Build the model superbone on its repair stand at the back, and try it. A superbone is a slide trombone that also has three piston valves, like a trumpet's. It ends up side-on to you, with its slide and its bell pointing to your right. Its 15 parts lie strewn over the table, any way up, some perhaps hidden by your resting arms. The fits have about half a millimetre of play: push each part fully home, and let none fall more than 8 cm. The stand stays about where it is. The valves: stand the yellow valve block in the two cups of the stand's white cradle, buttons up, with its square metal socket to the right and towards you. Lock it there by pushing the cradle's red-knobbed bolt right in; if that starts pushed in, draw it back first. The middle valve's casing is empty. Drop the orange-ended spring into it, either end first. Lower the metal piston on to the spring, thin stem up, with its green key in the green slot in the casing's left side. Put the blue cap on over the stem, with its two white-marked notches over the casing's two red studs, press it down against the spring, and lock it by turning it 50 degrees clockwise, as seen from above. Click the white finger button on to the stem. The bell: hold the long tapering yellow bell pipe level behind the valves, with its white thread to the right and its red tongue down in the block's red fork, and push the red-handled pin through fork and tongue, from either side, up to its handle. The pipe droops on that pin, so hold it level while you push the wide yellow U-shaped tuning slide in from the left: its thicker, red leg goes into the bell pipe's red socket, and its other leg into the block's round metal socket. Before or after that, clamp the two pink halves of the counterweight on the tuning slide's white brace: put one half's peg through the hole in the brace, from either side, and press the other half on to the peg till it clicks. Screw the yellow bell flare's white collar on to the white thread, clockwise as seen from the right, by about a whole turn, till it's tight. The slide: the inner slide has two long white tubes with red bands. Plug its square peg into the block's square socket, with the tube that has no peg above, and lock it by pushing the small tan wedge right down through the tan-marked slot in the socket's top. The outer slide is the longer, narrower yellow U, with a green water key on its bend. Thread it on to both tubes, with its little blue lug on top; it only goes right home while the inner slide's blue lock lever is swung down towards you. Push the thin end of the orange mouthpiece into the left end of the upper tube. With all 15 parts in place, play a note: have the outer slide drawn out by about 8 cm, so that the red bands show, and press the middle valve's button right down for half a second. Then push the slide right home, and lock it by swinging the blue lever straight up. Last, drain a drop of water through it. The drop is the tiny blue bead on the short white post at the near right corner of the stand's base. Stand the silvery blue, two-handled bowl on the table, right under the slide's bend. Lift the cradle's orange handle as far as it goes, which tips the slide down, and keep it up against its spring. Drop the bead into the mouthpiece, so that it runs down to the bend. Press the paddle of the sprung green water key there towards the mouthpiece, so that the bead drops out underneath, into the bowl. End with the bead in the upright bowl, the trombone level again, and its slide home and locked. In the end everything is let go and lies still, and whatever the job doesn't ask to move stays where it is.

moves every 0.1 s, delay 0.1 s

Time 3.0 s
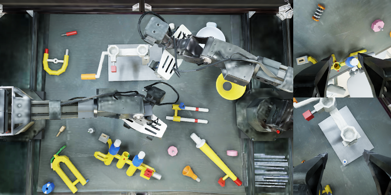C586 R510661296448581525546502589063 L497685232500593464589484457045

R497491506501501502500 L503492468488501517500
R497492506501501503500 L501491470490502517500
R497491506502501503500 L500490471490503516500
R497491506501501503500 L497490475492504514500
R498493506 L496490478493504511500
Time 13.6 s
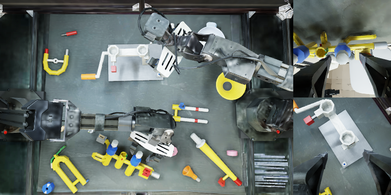C586 R509659297446580526546502589063 L494692212464578448588510454051

L502486500499500497500
L502485500499500497500
L502485500499500497500
L502485500499500497500
L501485501500500497494
L500484502500499497494
L499483502500498497495
L498482503500498497500
L499480502499498496500
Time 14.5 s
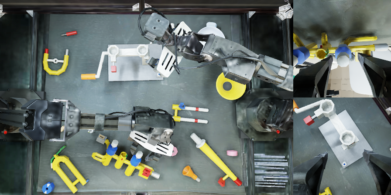C586 R509659297446580526546502589063 L494693212465578448589510455045

L499479502499498496500
L500480502499499496500
L501480500499500496500
L501481500499500497500
L501480499499500497500
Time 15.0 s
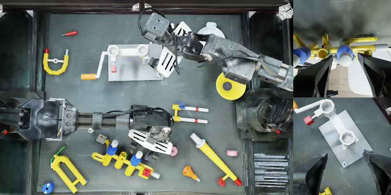C586 R509659297446580526546502589063 L493693213466578448590510457045

L501480499499500497500
L501480500499500496500
L501481500499500496500
L502481500499500496500
L501480500499501496500
L501480500499501496500
L502480499499500496500
L502480499499500496500
L502480500499500496500
L502480499499500496500
L502480500499500496500
L502480500499500496500
L502480500499500496500
L502480500499500496500
L499488495499500496500
L495499490
L495504491
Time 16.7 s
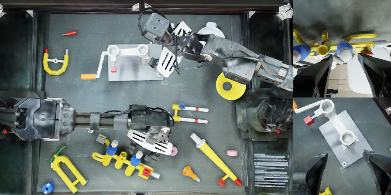C586 R509659297446580526546502589063 L493692212468578447590508458045

L494506490
L493505488
L494504489
L495503490
L496502491
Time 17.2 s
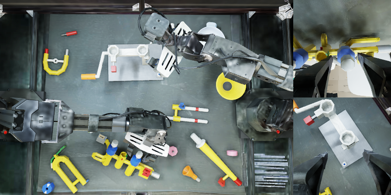C586 R509659297446580526546502589063 L491696210468579447591508458045

L495502492
L496502492
L496501491
L496500492
L496500492
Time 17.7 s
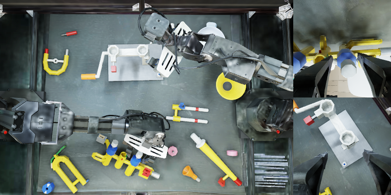C586 R509659297446580526546502589063 L490698208468579447590508458045

L497499494
L497497495
L497497495
L498496496
L498496495500502499460
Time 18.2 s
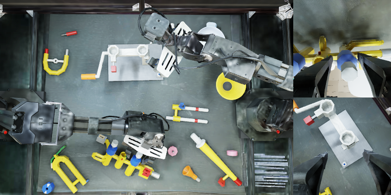C586 R509659297446580526546502589063 L490699207468579447591508458045

L498496496500501499460
L498496496500501499468
L498495496500501499468
L498496496500502499468
L498496496
L498496496
L498496495
L498496496
L498496496
L498496496
L498496496
L498496496
L498496496
L498496496
R502495486501498501500 L498487496
R503489472501496503500 L499479496
R503488468501496503500 L500476497
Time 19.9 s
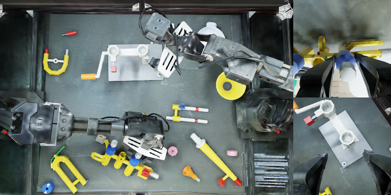C586 R510657296445579527546502589063 L489698207468579448590508457033

R503489463501495503500 L502473495
R505489461501494503500 L502471493499502498490
R504491467501495503500 L502475492499502498490
R504493468501495502500 L501477487498506496490
R504493469501496502500 L500479483498510494490
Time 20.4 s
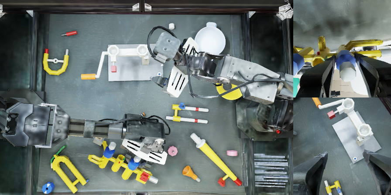C586 R512650282439575524540503591063 L489691206466579449589508455033

R503494470501495502500 L498478482497516492490
R503496473501495501500 L497478484497519491490
R503499479501497500500 L496479489498520491490
R502500483500497500500 L497482494498520491490
R502503486 L496483498498521492490
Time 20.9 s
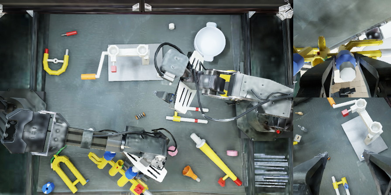C586 R513646273434572522536504593063 L487685201463581455575498434033

R502504488 L496483500498521492490
R502505490500498499500 L496484502498521492490
R501505490 L496484504498520492490
R501505493 L496483507498520492490
R500505495 L497481509498521491490
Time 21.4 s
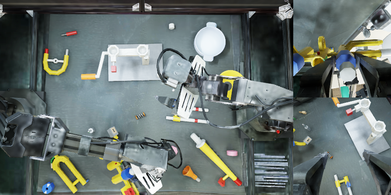C586 R514644269433571521534504594063 L485680204459585467546488412033

R500507496 L497478511498521490490
R500507496 L497477513497521490490
R500507496 L497477515497520490490
R500507496 L497477517498520490490
R500507496 L496478521498520490490
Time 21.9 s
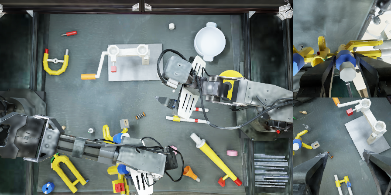C586 R514644269433571521534504594063 L484674211460589478513482403033

R500506496 L496479523498520491490
R500506496 L495481526498520491490
R500505497 L495482530498519491490
R499504498 L496482533499519491490
R499503499 L497483535499519491490
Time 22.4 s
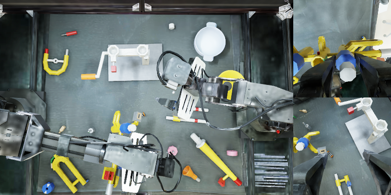C586 R514645269433572521534504594063 L483668222466593488477479405033

R500503499 L498483537498519492490
R500503499 L498483539498518492490
R500503500 L500484543497517492490
R499503499 L501485543497517491490
R499502499 L502488533497511494490
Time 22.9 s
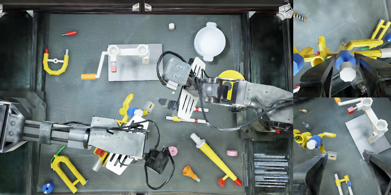C586 R514645269433572521534504594063 L483662236473596493449480417033

R499503499 L502489532497511494490
R500502500 L502489535497513494490
R500502500 L501488533498511494490
R500503500 L502488536498511493490
R499503499 L501489538497513493490
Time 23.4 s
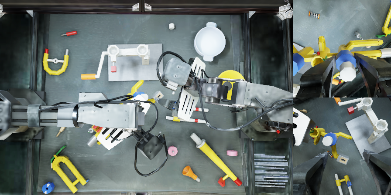C586 R514645268433572521534504594063 L484658250480598493431481430033

R500503500 L501490535497512494490
L500490538498511494490
R499502500 L499489539498512493490
R499502500 L499487537498511493490
R499502500 L498488539498511493490
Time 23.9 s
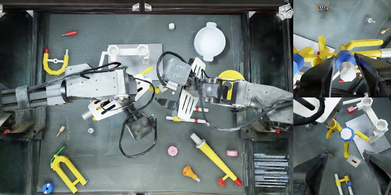C586 R514645268434572521534504594063 L484654265487599493417486447033

R499502500 L497488541498512493490
R499502500 L498487539498512493490
L498486540499511492490
L497485541499512492490
L497486540499512492490
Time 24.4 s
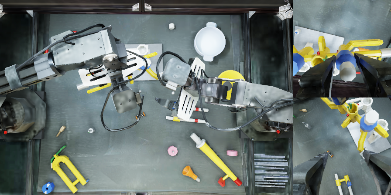C586 R514646268434572521534504594063 L483651282494600492406492467033

L496486541499511492490
L496486538499510493490
L496488534499509494490
L499493525499507496490
L500496520498506497490
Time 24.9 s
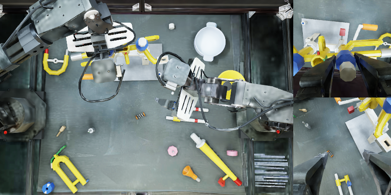C586 R514646268434572521534504594063 L480645297502600492401500483033

L501496517497506498490
L500496516497505498490
L500497514497503498490
L501499511498502499490
L502498508496503499490
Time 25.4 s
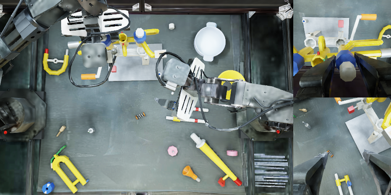C586 R514646268434572521534504594063 L479643302503599489401502490033

L502497507494504500490
L502497506495503500490
L501498506495502500490
L501499505495502500490
L501499504495502500490
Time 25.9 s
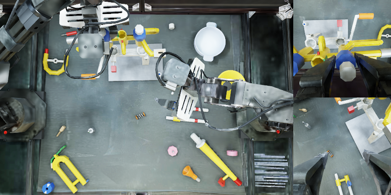C586 R514646268434572521534504594063 L479641303502598483400501493033

L502499503496501499490
L502500503497501499490
L502501503
L502502503
L502502503
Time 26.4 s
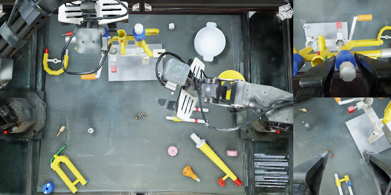C586 R514646268434572521534504594063 L478640303502598479400501495033

L502502503
L502502503
L502502503
L502501503
L502501503
L501501502
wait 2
